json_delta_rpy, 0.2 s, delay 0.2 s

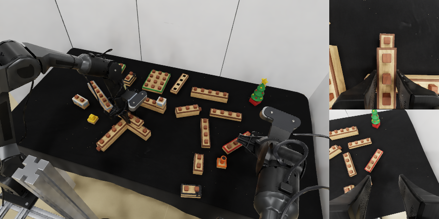R 234 -345 224, 66 -10 -75, -16 -99 -1, 47. L 309 90 70, -6 -26 -96, -96 27 -1, 31. Camera -133 -193 736, 60 20 -77, 32 -95 0

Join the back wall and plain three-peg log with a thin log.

{"left": {"position": {"x": 0.1, "y": 1.6, "z": -2.9}, "rotation": {"roll": 0.2, "pitch": -0.1, "yaw": 0.0}, "grip": 0.00}}
